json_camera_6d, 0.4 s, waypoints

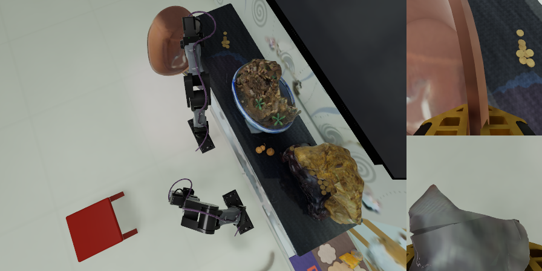R -113 372 1139, -26 16 95, 20 -96 22, 61. L -34 -506 995, 13 -51 85, 99 3 -13, 4. Camera 1055, 0 -22 -98
{"right": {"position": [-0.113, 0.372, 1.139], "rotation": [-0.945, -0.246, -0.217, 0.199, -0.956, 0.217], "gripper": 0.061}, "left": {"position": [-0.034, -0.506, 0.995], "rotation": [-0.042, -0.857, -0.514, 0.991, 0.029, -0.129], "gripper": 0.004}}

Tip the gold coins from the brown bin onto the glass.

{"right": {"position": [-0.113, 0.371, 1.139], "rotation": [-0.949, -0.238, -0.208, 0.191, -0.956, 0.223], "gripper": 0.058}, "left": {"position": [-0.184, -0.474, 1.090], "rotation": [-0.273, -0.862, -0.427, 0.948, -0.316, 0.032], "gripper": 0.000}}
